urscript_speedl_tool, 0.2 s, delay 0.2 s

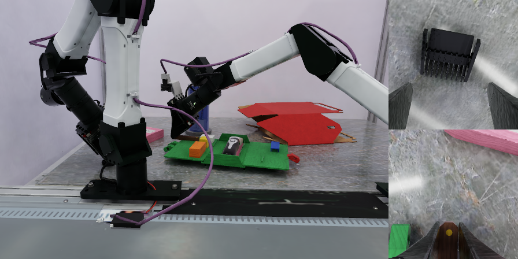R -64 254 884, -75 61 24, 29 -2 96, 15. L -238 259 725, 45 83 32, 59 -1 -80, 61. Camera 300, 0 26 96, 100 0 0

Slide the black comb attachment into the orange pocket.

speedl(in_tool([-0.025, -0.010, -0.027, 0.00, 0.00, 0.00]), a=5) # right
rq_move(255) # right
speedl(in_tool([0.000, 0.002, 0.003, -0.01, 0.00, -0.01]), a=5) # left
rq_move(73) # left
